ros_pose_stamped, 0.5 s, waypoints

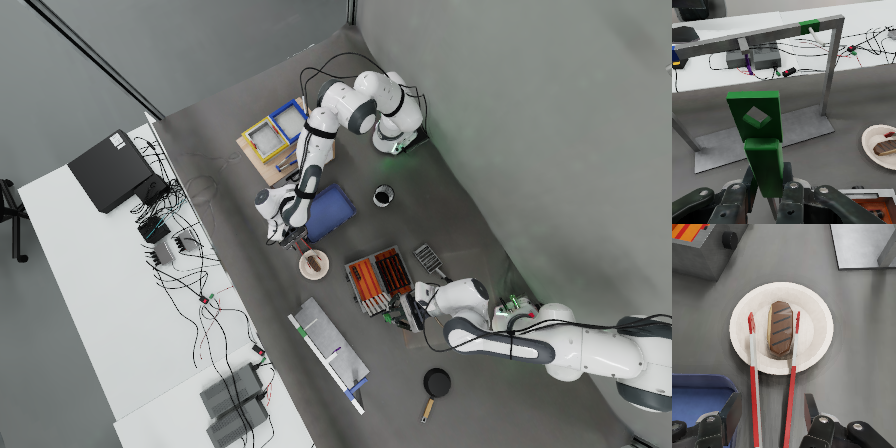R 633 -268 79, -4 51 -86, 99 13 3, 54. L 473 155 321, 75 -9 -66, -14 -99 -2, 20. Camera 563 -58 1479, -8 -15 -99, -86 50 0
right_pose: {position: {x: 0.6329, y: -0.2678, z: 0.0790}, orientation: {x: -0.633, y: -0.728, z: -0.185, w: 0.188}}
right_gripper: {position: 0.0536}
left_pose: {position: {x: 0.4729, y: 0.1546, z: 0.3212}, orientation: {x: 0.908, y: -0.067, z: 0.413, w: 0.018}}
left_gripper: {position: 0.0201}

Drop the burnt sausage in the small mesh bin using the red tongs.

right_pose: {position: {x: 0.6325, y: -0.2664, z: 0.0547}, orientation: {x: -0.631, y: -0.727, z: -0.189, w: 0.192}}
right_gripper: {position: 0.0538}
left_pose: {position: {x: 0.4731, y: 0.1543, z: 0.3209}, orientation: {x: 0.908, y: -0.067, z: 0.414, w: 0.020}}
left_gripper: {position: 0.0000}
